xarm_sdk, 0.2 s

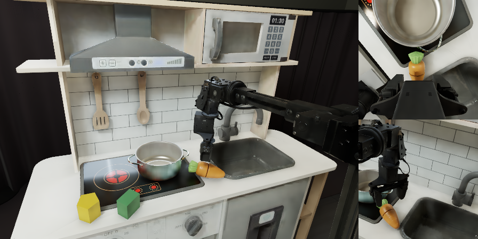R 312 14 71, 1 1 -100, 81 -58 0, 50. Camera -100 291 351, 83 -40 -38, -42 -91 3
arm.set_servo_cartesian([312.3, 14.5, 70.6, 179.8, -0.5, 54.6])
arm.set_gripper_position(850)

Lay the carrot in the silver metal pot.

arm.set_servo_cartesian([309.7, 13.3, 60.0, 180.1, 0.8, 54.2])
